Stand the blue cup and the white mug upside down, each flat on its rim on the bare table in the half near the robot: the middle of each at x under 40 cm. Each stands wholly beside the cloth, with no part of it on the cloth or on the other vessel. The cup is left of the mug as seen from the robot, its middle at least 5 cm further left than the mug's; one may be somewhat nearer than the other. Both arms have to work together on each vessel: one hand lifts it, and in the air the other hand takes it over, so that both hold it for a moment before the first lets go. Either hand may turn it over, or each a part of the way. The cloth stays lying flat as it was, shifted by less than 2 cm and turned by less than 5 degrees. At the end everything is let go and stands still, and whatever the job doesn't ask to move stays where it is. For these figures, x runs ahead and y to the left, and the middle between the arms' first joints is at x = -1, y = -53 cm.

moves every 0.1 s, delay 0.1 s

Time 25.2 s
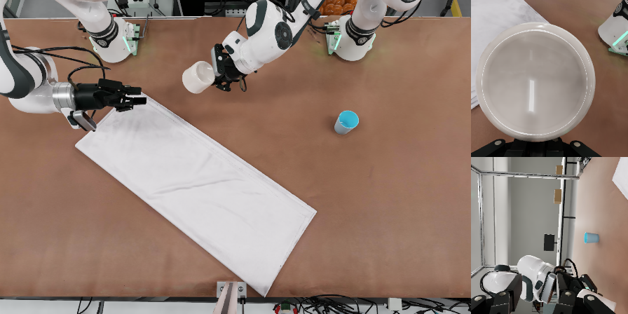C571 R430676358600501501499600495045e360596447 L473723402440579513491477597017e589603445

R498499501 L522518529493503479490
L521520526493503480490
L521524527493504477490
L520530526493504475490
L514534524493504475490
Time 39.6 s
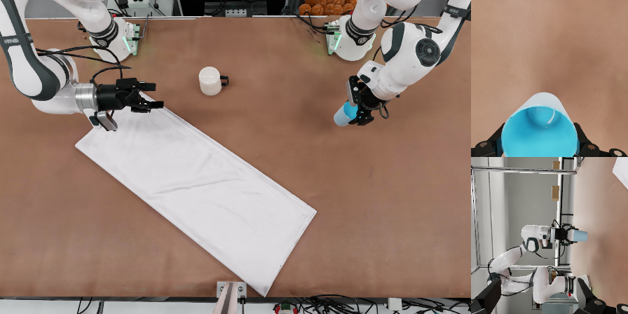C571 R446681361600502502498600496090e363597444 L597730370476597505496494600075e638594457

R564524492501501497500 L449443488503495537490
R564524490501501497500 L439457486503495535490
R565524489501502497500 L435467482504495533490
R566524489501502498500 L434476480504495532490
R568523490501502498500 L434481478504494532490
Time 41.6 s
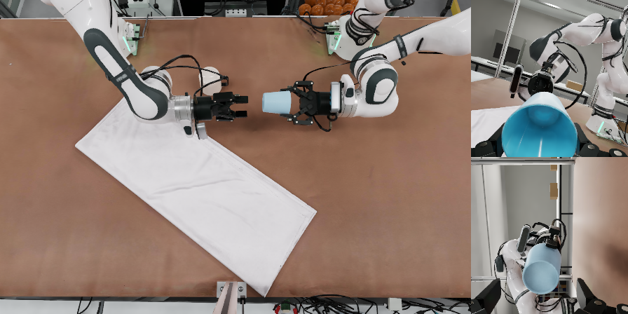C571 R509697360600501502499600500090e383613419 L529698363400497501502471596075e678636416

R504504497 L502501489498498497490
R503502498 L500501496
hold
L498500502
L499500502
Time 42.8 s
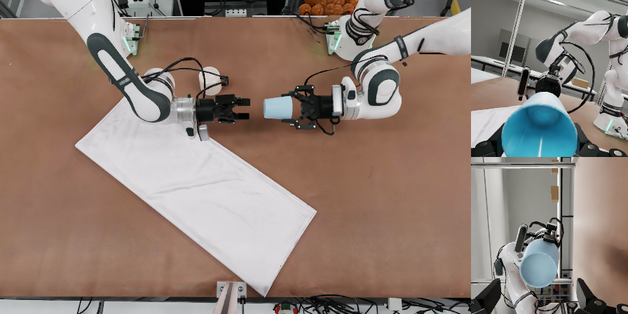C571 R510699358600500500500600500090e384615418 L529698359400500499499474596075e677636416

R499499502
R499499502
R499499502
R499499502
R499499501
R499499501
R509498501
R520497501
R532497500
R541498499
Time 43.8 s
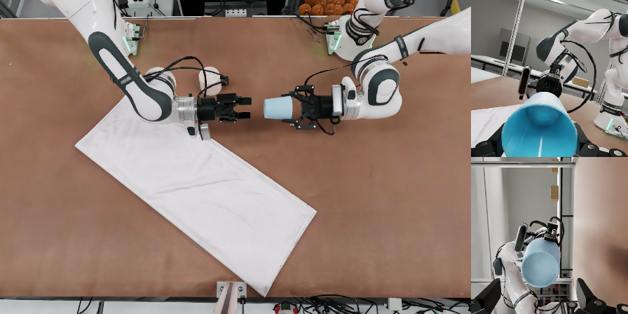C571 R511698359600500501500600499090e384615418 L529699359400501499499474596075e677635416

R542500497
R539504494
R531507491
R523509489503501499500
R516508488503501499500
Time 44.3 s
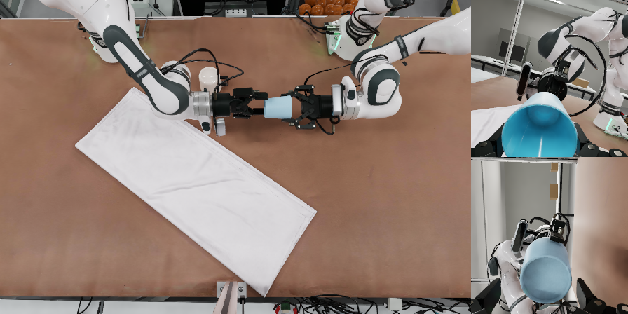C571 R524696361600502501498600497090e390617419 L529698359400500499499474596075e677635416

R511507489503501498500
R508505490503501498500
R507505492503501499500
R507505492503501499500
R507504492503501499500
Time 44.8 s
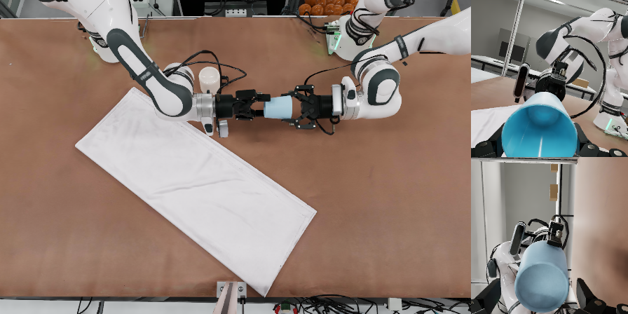C571 R525697360600502501498600497090e391618418 L529698359400500499499474596075e677635416

R507504493503500499460
R505503495503500499460
R502502497502500499460
R500501499501500499460
R498499500500500500460
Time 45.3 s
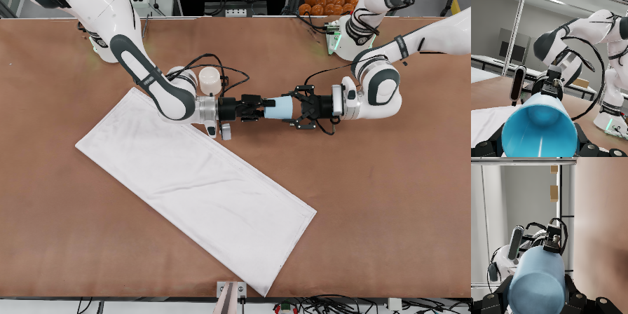C571 R527698359600501500499600500064e392621416 L529699359400500499499473596075e677635416

R498499500500500500460
R498499500499500500460
R498499500
R498499500
R498499500
R498499500
R498499500
R498499500
R498499500
R498499500
R498500500
R498500500
R498500500
R498500500
R498500500 L499500501500500500514
R498500500 L499500501500500500514
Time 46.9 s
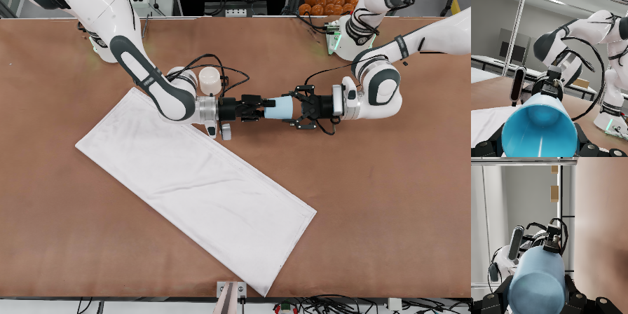C571 R527698358600500500500600500063e391621415 L530698359400500499499473596075e677635417

R498500500 L499500501500500500514
R498500501 L500501500500500500509
R501500504 L501502498
R501500504 L501502498
R501500504 L501502498
R501500504 L501502498
R501500504 L501502498
R501500504 L501502497
R501500504 L501502497
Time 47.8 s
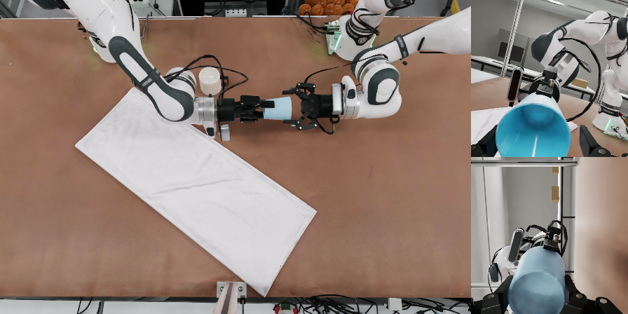C571 R526698358600500500500600499063e391621415 L529698360400500500500474596089e677635417

R489503511498497505490 L516502498
R477507518496495510490 L530502498
R474513532492492519490 L546501499
R474516542490490525490 L556501504
R480517551489488530490 L556502505
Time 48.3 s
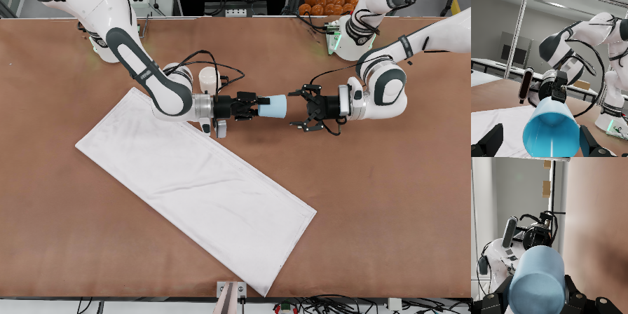C571 R522702363599511504489599493063e390617419 L536698358400498497498475597089e680635421

R486516555489487531490 L551503508502503497500
R491517556489487532490 L539505510502503496500
R493518555489488531490 L529506511502504496500
R494521552488489531490 L516506510502504496500
R495522550488489530490 L508506509503504496500
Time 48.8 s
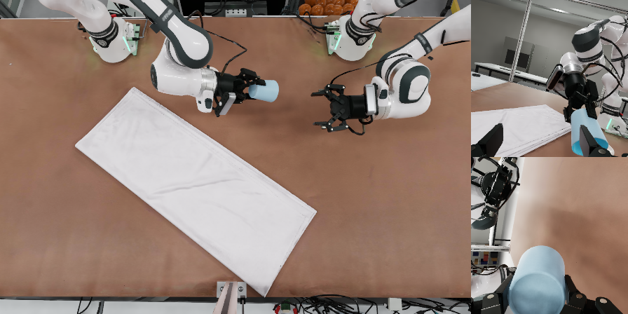C571 R517709384584551516454584472063e390607433 L553697357400497496497475597089e685631433

R495524549488489530490 L503506508503504496500
R495524548488489530490 L501505508503504496500
R495526546488490530490 L501505508502504497500
R495528544488490530490 L501504507502504497500e496494501
R496531540488491529490 L502504505502503497500
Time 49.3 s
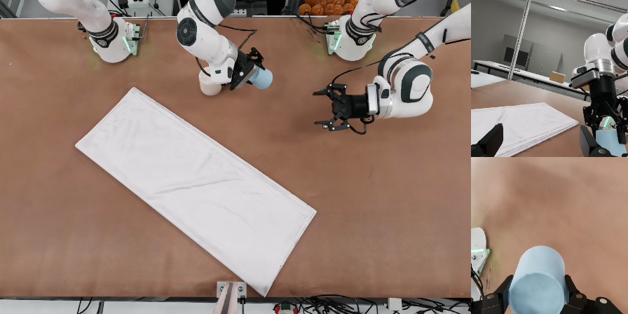C571 R516718404553583516432553449063e394605444 L554698358400498497498474597089e685630434

R496535538488490529490 L502503503501502498500
R498537530489491527490 L502501501
R503539522490491526490
R507542512491493523490
R510544505491494521490 L501499498
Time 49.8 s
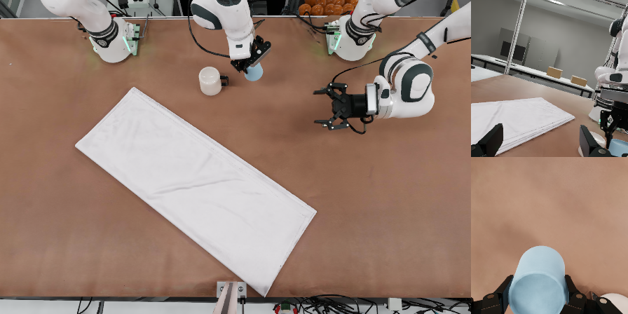C571 R511729420519598508428519433063e401607450 L554699360400501500499473596089e683628434

R511545499493496516490 L501498498
R511544496495498512490 L500498498
R511537493496499508490 L500498498
R509530492497501505490 L500498499
R508520492498501504490 L500498499
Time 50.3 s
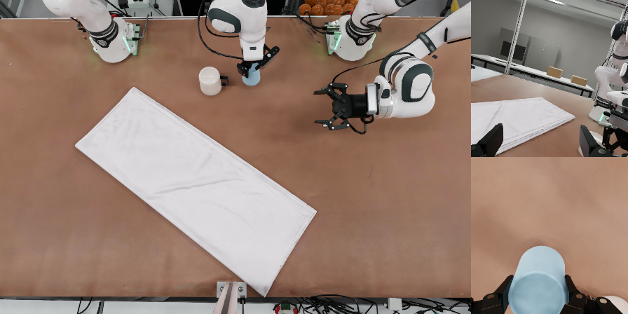C571 R512742423503600503431504428063e411614450 L554699360400501500499473596089e683628434

R508513493498502503490 L500498499
R508508494498501502490 L499498499
R507507495498501502490 L499499499
R506507495498501502490
R506508495498501502490
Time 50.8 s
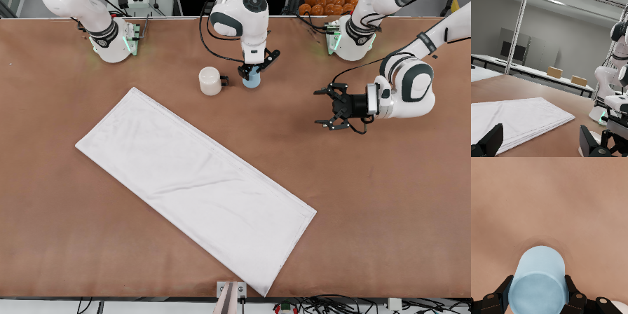C571 R512744422502600503431503428063e413616449 L555699360400501499499473596089e683628434

R506508496498501502490
R505507497
R504505499
R502502500
hold
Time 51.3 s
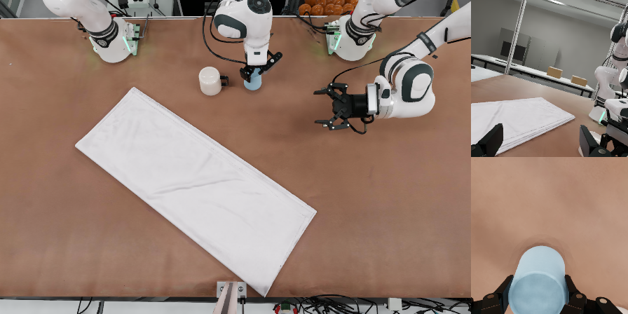C571 R514746421500600501430501428063e415618449 L555699360400501499499473596089e684628434

R498497500
R498497500
R497497500
R497497500
R497497501
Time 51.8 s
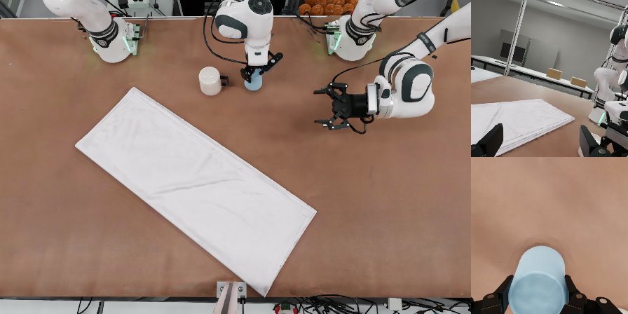C571 R514746421500600501430501428063e416618449 L554698360400500499500473596089e684628434

R497497501
R497497501
R497497501
R497498501
R497499501
R497500501
R498501501
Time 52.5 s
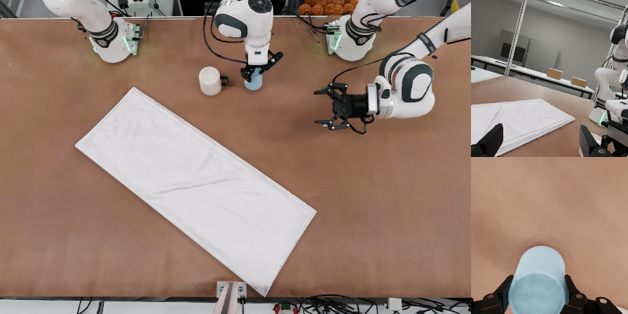C571 R514745421500600501430501428063e415618449 L554698359400500499499473596089e684628434

hold
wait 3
R501503500
R501506500
R501507500
R502509499
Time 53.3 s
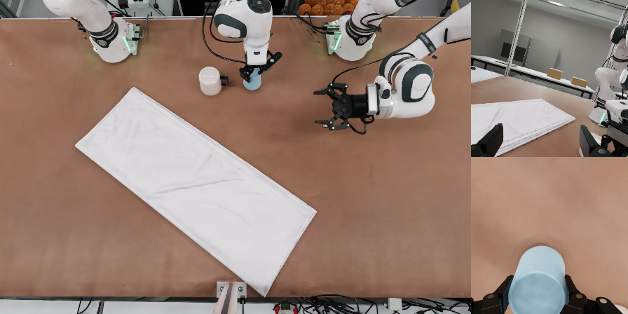C571 R513746421500600501430500428063e415617449 L554698359400500499499473596089e684628434

R503511499
R504511499
R505513499
R505515498
R506515498
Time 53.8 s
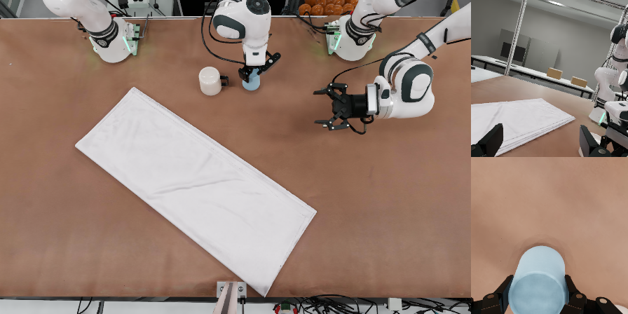C571 R512747422500600501430500428063e415618449 L554698359400500499499473596089e684628434

R506516498
R507517498
R507516498
R507517498
R507518497
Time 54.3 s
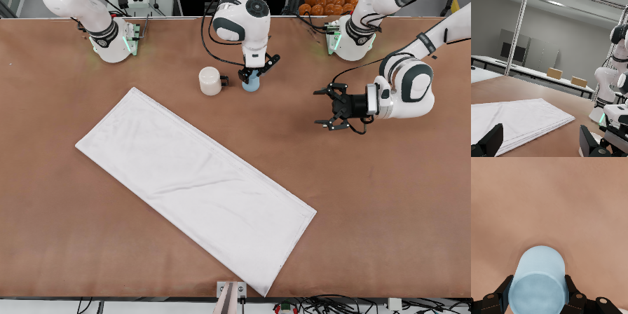C571 R512750422500600501430500428063e416618449 L554698359400500499499473596089e684628434

R500500500
hold
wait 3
R501500500500500500526
R501500500500500500526
R501500500500500500526
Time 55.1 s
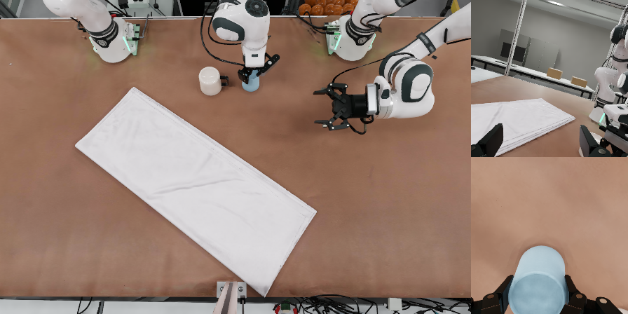C571 R512750422500600501431500428063e416618449 L554698359400500499499473596089e684628434

R501500500500500500519
R501500500500500500505
hold
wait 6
R501483499
R501465500
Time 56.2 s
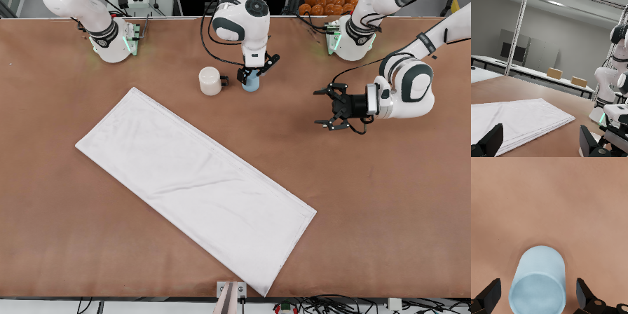C571 R512749422500600500431500428089e415618449 L554699359400500499499473596089e684628434

R500443500
R498428500
R497428501
R496435502
R497451502
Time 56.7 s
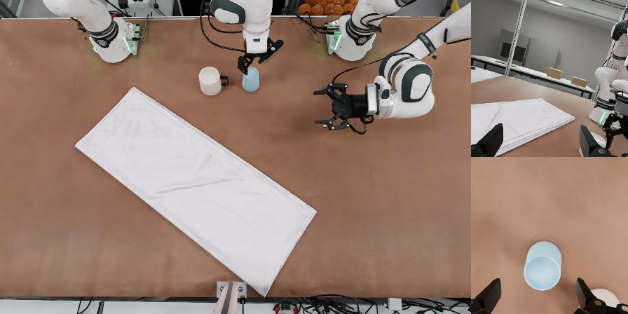C571 R513729421501600499431500428089e408611451 L554698359400500499499473596089e684628434

R498465503
R500482503
R501494503
R501500503
R501502503
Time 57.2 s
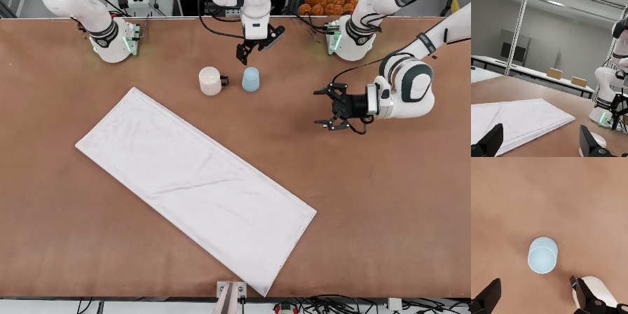C571 R512717421501600499431500428089e403607453 L554698359400500499499473596089e684628434

R501502503
R502502503
R503501502
R504501502
R504502501
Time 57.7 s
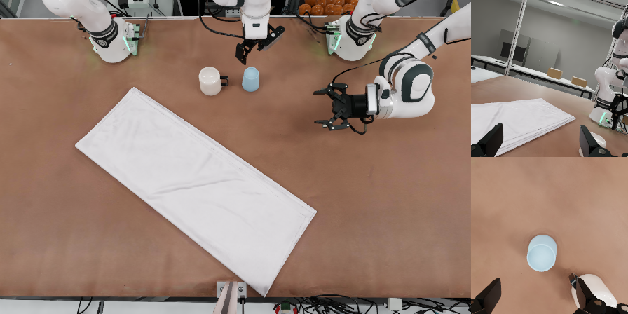C571 R511717421500600499431499428089e403607453 L554698359400500499499473596089e684628434

R504502501
R502502502
R501501502
R500500502
R500499502
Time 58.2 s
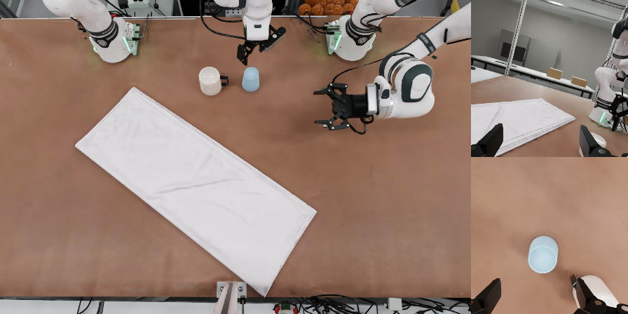C571 R512718421500600500430500428089e404608452 L554698359400500499499473596089e684628434

hold
hold
hold
hold
hold
hold
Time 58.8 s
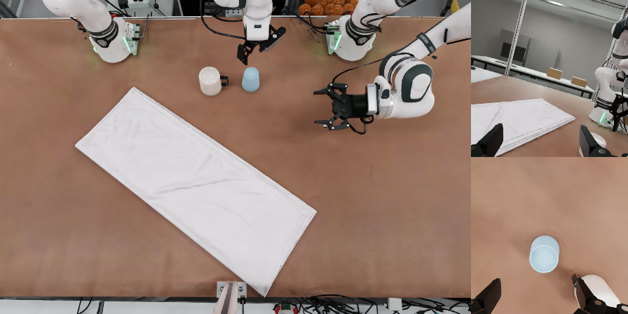C571 R512717422500600500430500428089e404608452 L554698359400500499499473596089e684628434

hold
hold
hold
hold
hold
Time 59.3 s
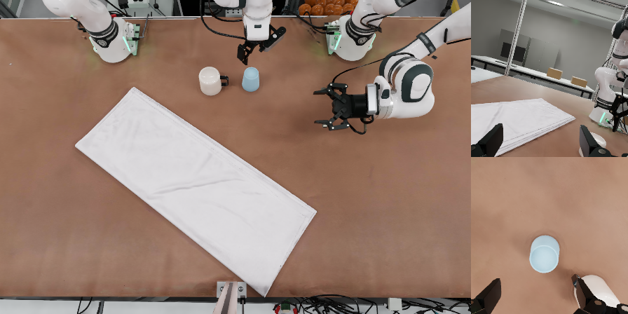C571 R512717422500600501431500428089e404608452 L554698359400500499499473596089e684628434

hold
hold
hold
hold
hold
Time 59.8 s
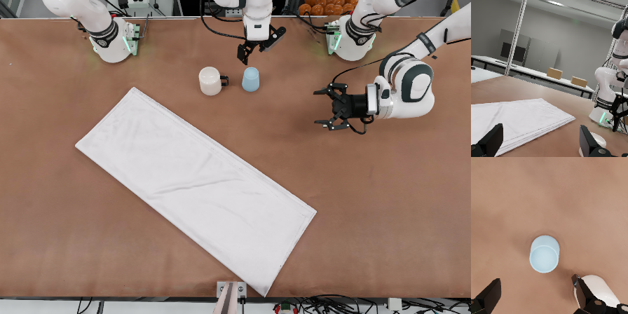C571 R512717422500600501431500428089e404608452 L554698359400500499499473596089e684628434

done
